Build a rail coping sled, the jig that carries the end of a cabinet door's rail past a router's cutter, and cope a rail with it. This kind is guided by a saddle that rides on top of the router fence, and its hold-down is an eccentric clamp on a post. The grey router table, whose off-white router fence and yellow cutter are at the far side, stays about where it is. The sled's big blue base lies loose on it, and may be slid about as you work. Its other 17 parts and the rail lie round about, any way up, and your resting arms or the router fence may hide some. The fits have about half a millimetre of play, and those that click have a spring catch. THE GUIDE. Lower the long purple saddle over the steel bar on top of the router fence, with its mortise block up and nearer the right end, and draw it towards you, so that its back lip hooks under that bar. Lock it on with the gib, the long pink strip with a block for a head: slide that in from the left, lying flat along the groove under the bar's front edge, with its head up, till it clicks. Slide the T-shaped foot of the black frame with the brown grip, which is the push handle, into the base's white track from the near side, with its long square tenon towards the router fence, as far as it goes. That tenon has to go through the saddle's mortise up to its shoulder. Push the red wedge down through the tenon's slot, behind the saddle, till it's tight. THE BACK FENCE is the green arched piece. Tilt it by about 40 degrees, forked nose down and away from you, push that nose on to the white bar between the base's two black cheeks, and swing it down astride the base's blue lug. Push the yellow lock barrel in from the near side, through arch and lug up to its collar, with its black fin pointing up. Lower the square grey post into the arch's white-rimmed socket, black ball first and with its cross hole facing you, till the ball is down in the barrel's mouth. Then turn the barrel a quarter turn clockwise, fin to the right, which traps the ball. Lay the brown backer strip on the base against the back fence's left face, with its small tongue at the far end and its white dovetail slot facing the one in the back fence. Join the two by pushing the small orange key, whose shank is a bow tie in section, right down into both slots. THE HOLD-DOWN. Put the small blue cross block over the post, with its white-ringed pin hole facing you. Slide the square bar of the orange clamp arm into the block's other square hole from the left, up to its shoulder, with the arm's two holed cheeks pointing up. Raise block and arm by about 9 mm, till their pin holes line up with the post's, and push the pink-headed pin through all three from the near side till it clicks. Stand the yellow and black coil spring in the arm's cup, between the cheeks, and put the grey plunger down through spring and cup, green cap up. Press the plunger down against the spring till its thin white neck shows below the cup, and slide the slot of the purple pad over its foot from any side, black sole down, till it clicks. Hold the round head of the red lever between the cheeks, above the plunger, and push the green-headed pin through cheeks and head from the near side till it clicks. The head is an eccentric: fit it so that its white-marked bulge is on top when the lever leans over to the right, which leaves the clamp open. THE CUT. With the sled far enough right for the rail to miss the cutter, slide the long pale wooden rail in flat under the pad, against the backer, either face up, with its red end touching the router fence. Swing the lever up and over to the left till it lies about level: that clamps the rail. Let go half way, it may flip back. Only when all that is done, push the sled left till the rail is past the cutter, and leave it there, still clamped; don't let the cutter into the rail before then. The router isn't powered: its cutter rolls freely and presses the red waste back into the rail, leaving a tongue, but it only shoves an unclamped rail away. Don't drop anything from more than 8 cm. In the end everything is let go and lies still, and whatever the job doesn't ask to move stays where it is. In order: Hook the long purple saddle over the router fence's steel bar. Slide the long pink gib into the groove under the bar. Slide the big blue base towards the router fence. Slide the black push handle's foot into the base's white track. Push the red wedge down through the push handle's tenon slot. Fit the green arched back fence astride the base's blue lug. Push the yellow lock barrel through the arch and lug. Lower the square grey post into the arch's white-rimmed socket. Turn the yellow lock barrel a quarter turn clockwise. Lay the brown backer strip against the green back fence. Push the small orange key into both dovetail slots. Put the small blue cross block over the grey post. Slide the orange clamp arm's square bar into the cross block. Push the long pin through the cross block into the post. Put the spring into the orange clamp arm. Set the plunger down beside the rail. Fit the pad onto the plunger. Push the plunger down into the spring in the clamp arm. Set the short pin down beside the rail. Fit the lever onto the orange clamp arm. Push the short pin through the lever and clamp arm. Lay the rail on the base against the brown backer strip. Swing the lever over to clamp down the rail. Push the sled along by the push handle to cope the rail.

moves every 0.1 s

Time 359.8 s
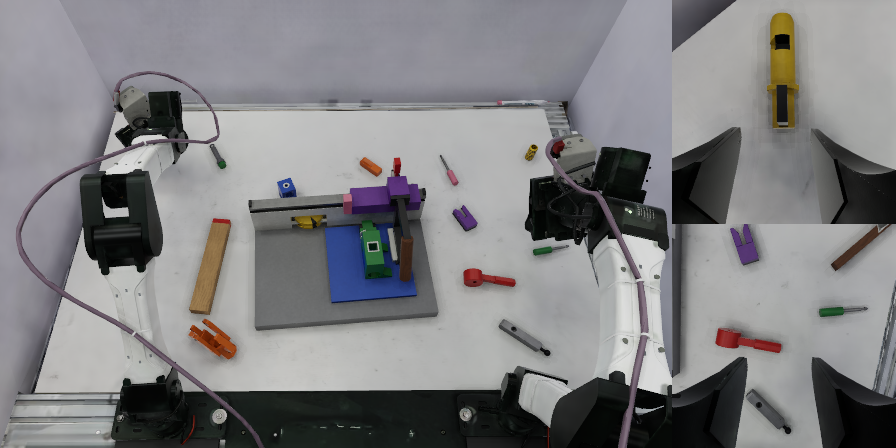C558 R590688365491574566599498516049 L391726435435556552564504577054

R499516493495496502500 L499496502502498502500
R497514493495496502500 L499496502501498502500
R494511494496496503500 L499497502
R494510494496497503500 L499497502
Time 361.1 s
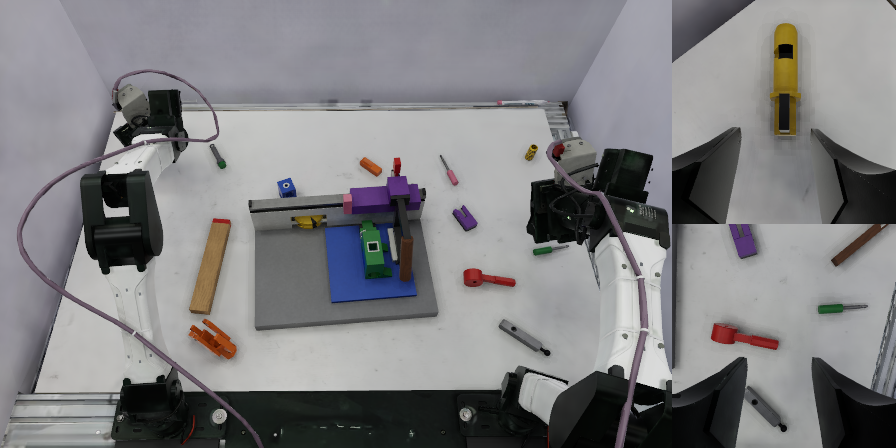C558 R591690364490575565598498517049 L390724435433554551562504578054

R494509495497498503500
R494509495497498503500
R495509495497498503500
R494509495497498503500
R495509495497498502500
R496508495497498502500
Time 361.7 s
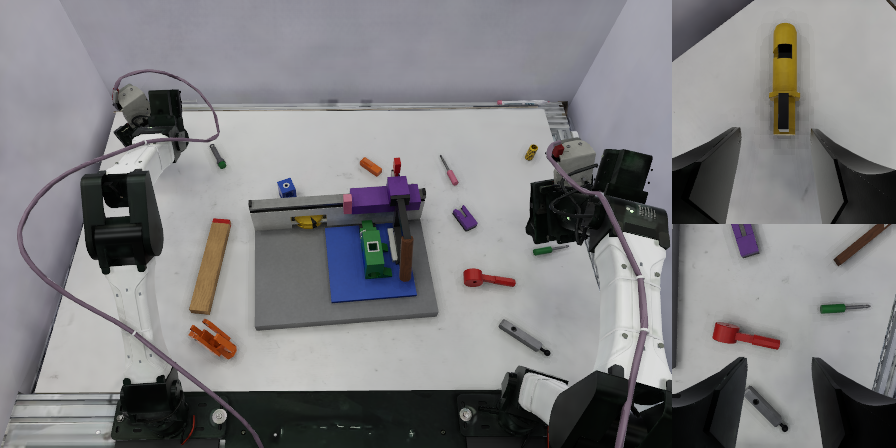C558 R590690364489576565598499518049 L390724435433554551562504578054

R496507496498499502500
R496507496498499502500
R496507496498499502500
R496507496498499502500
R496506496498499502500
R497505497
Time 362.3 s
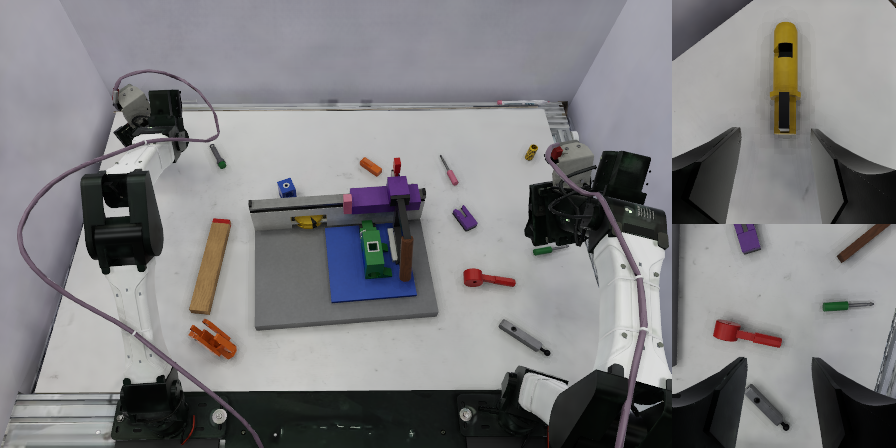C558 R590691364488576564598500518049 L390724435433554551562504578054

R497503498
R497503498 L500500501
R497503498 L502500503501500499500
R497503498 L502500503
R497503498 L502500502
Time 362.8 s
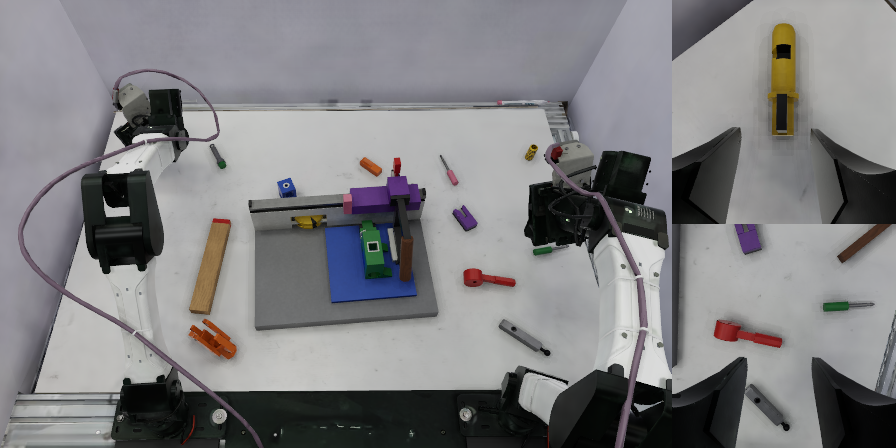C558 R590691364488576564598500518049 L390724436433554551562504578054

R498503498 L502501501
R498503498 L502501501
R499502498
R499502499
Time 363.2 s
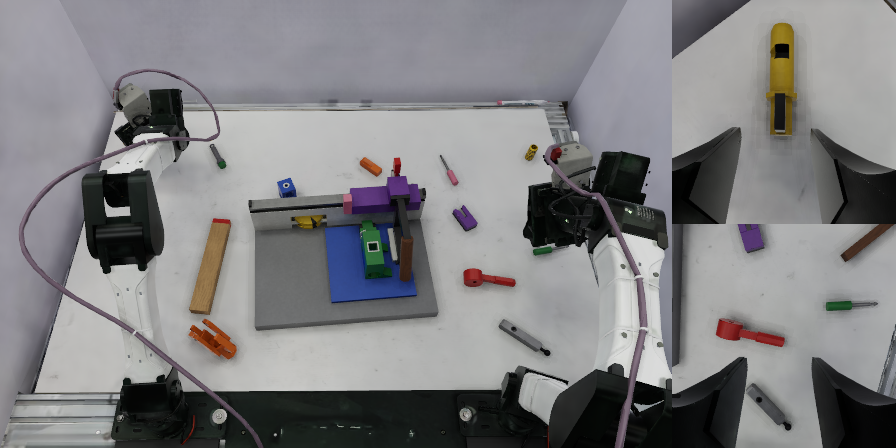C558 R589692363487576563598501519049 L391725436433554551562503578054

hold
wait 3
L498506503501501499488
L496513506502501500488
L494518508502501500491
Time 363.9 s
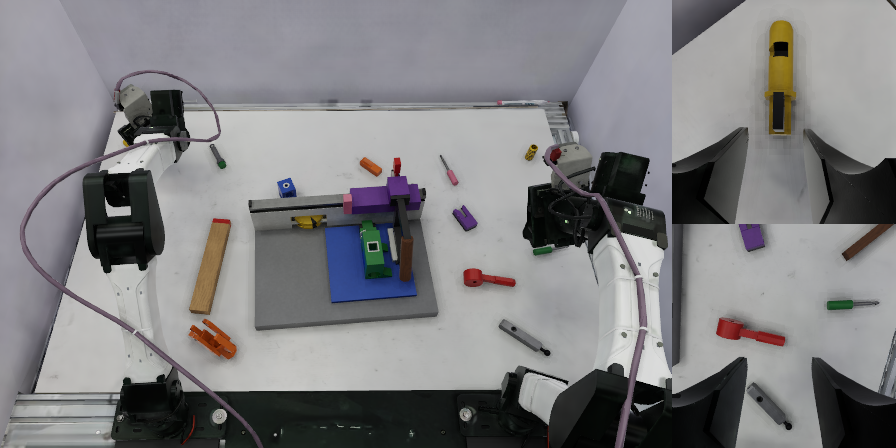C558 R589692363487577563598501519049 L391726436433554551562503578043

L494520510
L495515509
L494510509503501500500
L492504509504501500500
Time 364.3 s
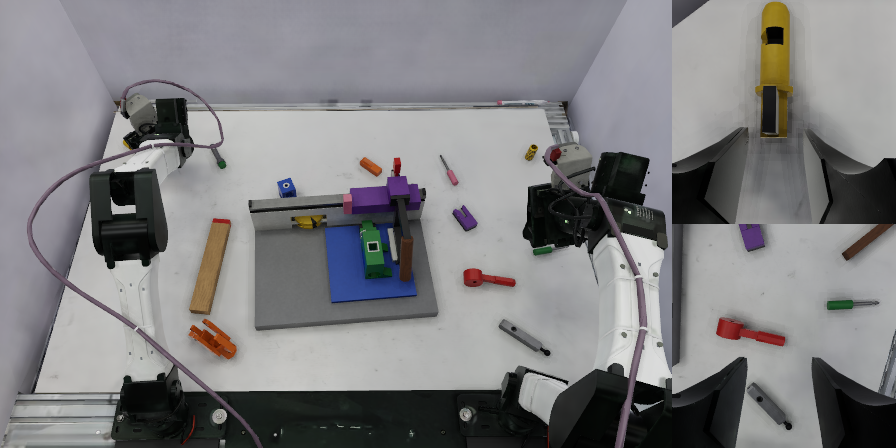C558 R589692363487577563598501519049 L391733437433555550562504578043

L491501510504501500500
L491499509504501500500
L490501508503501500500
L489502507
